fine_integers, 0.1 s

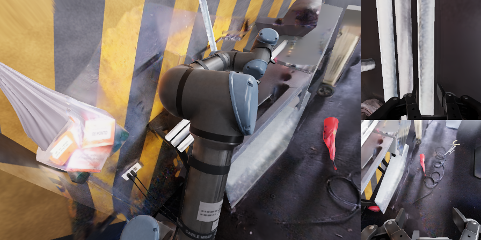R 376 -311 396, 46 -2 -89, 1 -100 3, 88. L 792 249 35, 8 33 -94, -25 -91 -34, 41. Camera 72 8 736, 44 48 -76, 49 -84 -24
37635,-31120,39603,30285,289,7434,8755,79155,24856,3490,-27714,3705,-577,4084

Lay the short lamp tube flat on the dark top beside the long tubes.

37635,-31119,39603,30285,290,7434,8760,78793,23562,7363,-27713,3702,-594,8129
